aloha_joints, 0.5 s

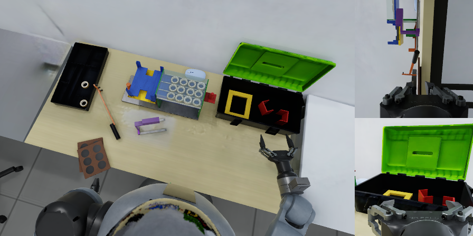R joints -93 76 59 117 18 -12 -35, 419 -331 117, 93 27 -26, 28 -96 0, 103. L joints 130 -78 -34 -83 69 -4 -77, 45 358 8, 99 15 0, 0 0 -100, 24. Camera 124 8 948, 30 8 -95, 25 -97 0
[2.277, -1.356, -0.597, -1.455, 1.212, -0.065, -1.339, 0.24, -1.627, 1.329, 1.027, 2.038, 0.320, -0.207, -0.606, 1.00]

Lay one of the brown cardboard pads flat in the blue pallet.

[2.258, -1.317, -0.575, -1.495, 1.171, -0.030, -1.289, 0.23, -1.627, 1.329, 1.027, 2.038, 0.320, -0.207, -0.606, 1.00]
